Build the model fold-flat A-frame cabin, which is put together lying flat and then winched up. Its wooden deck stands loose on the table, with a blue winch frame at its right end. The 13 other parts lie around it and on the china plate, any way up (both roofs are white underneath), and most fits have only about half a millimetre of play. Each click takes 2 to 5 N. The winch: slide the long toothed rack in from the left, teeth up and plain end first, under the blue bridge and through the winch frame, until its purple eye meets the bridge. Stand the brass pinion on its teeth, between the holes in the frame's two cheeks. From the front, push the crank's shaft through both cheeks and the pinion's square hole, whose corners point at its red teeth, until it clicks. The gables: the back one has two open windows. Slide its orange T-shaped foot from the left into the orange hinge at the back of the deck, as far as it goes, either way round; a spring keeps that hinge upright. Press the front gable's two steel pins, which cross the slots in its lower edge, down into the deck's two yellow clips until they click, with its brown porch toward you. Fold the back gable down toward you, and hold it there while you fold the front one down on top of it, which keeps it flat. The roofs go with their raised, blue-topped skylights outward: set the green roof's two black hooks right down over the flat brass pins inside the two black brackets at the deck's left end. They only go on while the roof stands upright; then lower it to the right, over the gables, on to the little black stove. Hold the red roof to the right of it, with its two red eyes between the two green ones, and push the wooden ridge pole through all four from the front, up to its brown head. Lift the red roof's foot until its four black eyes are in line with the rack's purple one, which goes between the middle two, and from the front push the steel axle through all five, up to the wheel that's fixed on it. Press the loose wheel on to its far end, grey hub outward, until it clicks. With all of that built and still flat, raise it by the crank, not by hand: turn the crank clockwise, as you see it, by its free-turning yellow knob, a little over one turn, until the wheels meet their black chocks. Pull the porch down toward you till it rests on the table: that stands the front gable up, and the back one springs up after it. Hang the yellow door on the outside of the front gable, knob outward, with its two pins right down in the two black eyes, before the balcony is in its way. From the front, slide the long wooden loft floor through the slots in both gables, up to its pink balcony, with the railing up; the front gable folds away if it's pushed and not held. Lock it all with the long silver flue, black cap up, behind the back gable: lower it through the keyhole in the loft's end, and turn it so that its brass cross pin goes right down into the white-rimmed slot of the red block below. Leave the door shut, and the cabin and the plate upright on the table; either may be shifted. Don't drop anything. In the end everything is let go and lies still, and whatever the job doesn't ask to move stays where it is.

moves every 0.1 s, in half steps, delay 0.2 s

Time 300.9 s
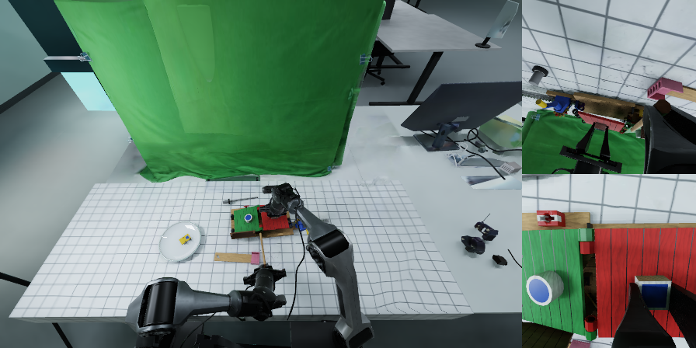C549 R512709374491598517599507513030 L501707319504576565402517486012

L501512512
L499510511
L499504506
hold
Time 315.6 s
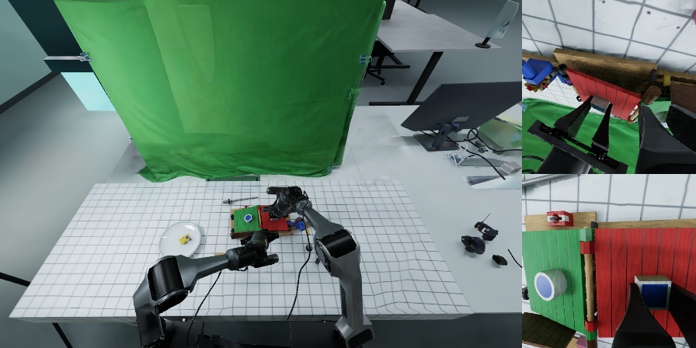C549 R512711373476596516597522512030 L497704351504576565402517487030

L433448504472460488500
L436466505472462490500
L442476504471462487500
L447484506470464484500
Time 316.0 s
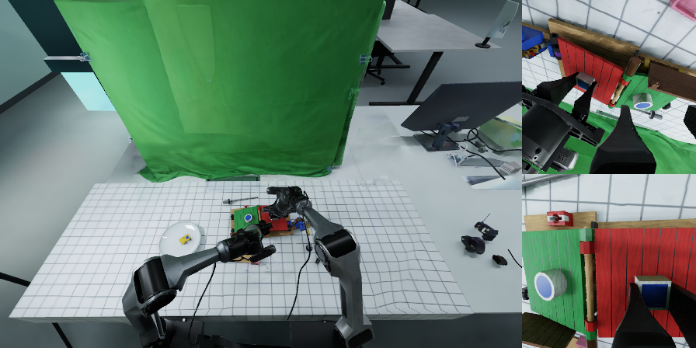C549 R512711373476596516597522512030 L489694351498583556408520467060

L451488508471464483500
L455492513471464483500
L459496515471466483500
L461498518470466480500
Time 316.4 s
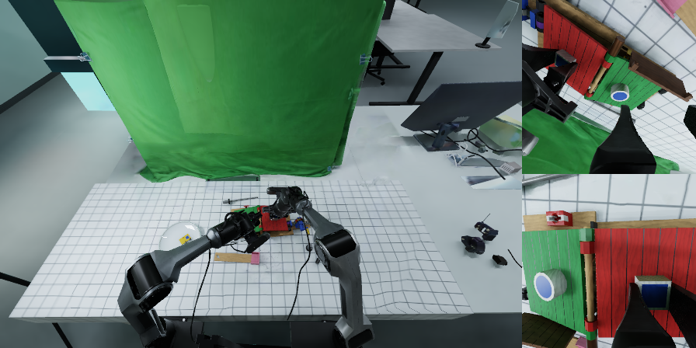C549 R512712373476596515597522512030 L481690352496591541419521446060

L463504519471466478500
L467510528472466476500
L471512535474466476500
L474514545478466473500
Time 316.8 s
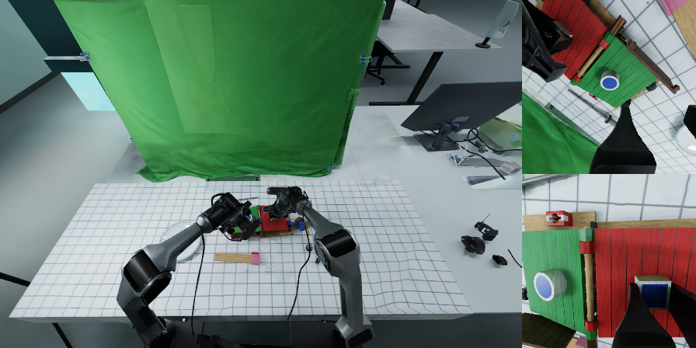C549 R512712373476596515597522512030 L474688355501596527433521428060

L475514552480466469500
L474514559483466468500
L471516561483466467500
L467518564485466468500
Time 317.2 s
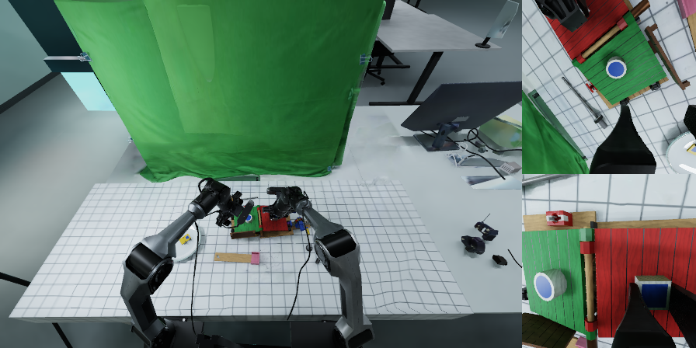C549 R512712373476596515597522512030 L470688362512598518452521415060

L463520567485466468500
L460524569485466468500
L456526572484466465500
L453532570484466465500
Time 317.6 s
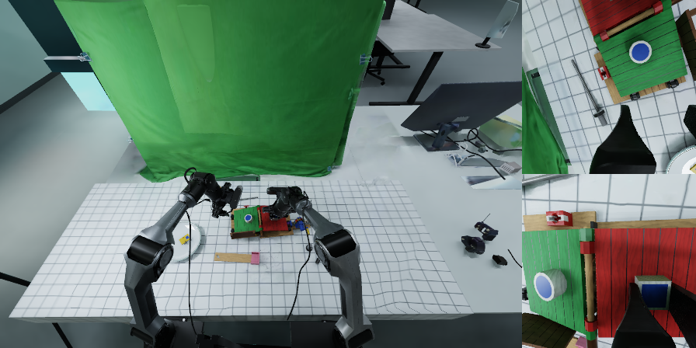C549 R512712373476596515597522512030 L464689373527595514474521406060

L449534568484466465500
L465528545490478477500
L464532544490480475500
L459538549489478469500
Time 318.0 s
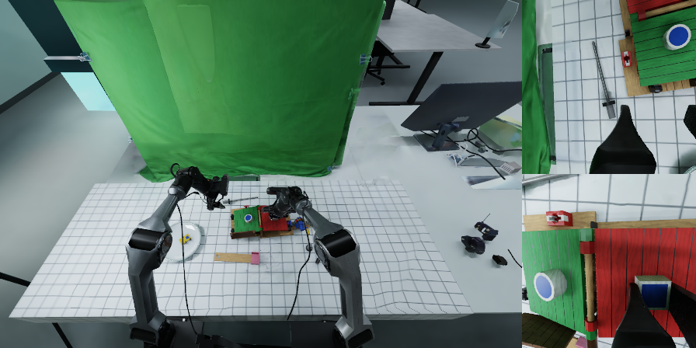C549 R512712373476596515597522512030 L456693384541590514495517402060

L470534541490482475500
L464542540490480475500
L466544539490482475500
L471544539491484473500
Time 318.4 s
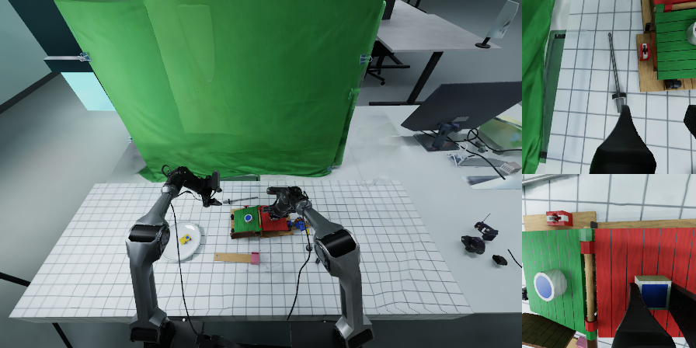C549 R512712373476596515597522512030 L451698390552584514508512401060

L478544534492486476500
L483542525492488480500
L489536517495492484500
L492532516496494487500
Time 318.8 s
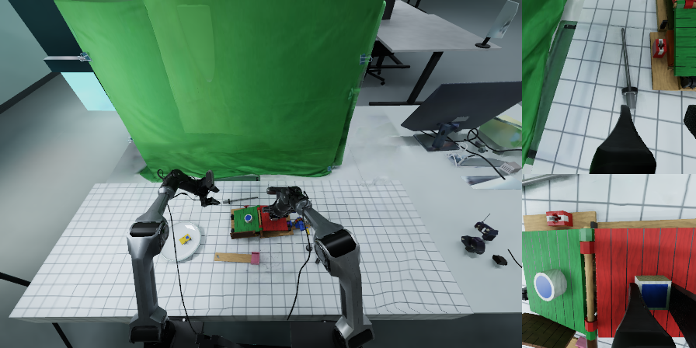C549 R512712373476596515597522512030 L447704395561578515516506401060

L493528514497494487500
L490526515497492489500
L488526514497492489500
L488528514496492491500
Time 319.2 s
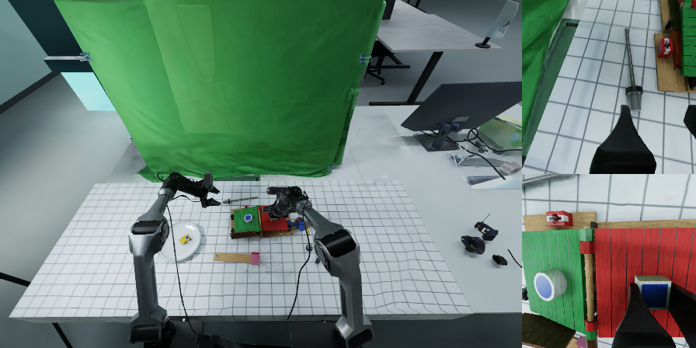C549 R512711373476596515597522512030 L447707396566574514518503402060

L489526512496494491500
L490520511497494494500
L491514509498496495500
L493510505
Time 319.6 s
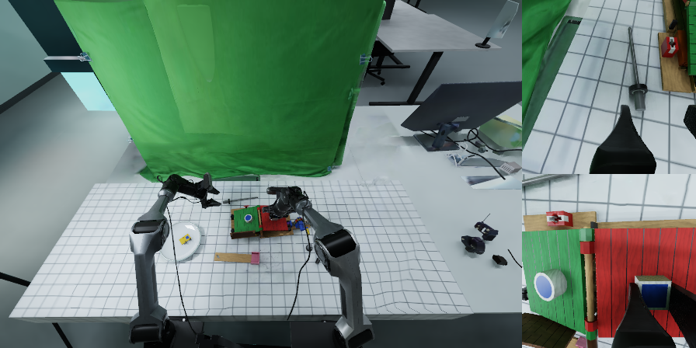C549 R512711373476596515597522512030 L447710397569571514520501402060

L491510504
L491510504
L491512504
L494510503
